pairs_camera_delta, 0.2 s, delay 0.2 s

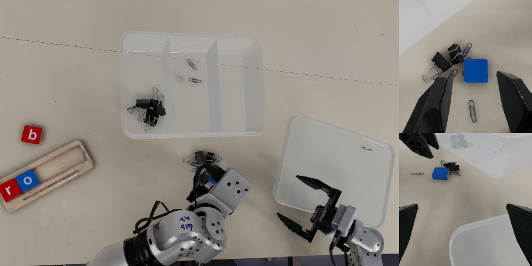R 185 129 703, -86 -51 4, 51 -83 22, 82. L 31 91 667, 18 -43 89, 77 62 15, 40. Camera 700, 25 -11 -96

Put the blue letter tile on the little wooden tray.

R: position x=+0 y=+0 z=+0 | L: position x=+1 y=+3 z=+3 rotation rx=-0.9 ry=+0.5 rz=-0.3
